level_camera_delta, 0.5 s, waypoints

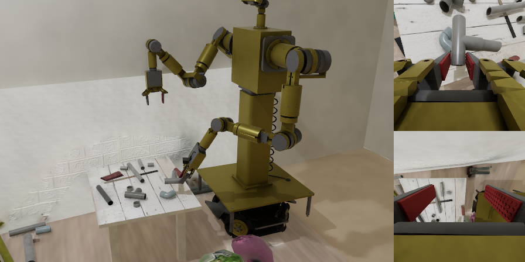R -245 602 2115, 3 100 2, 94 -3 35, 83. L -73 850 1640, -48 86 15, -7 -21 98, 28. Camera 945, 0 34 94, 100 0 0

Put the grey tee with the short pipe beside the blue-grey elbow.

R500500500500500500500 L548513422499512502472
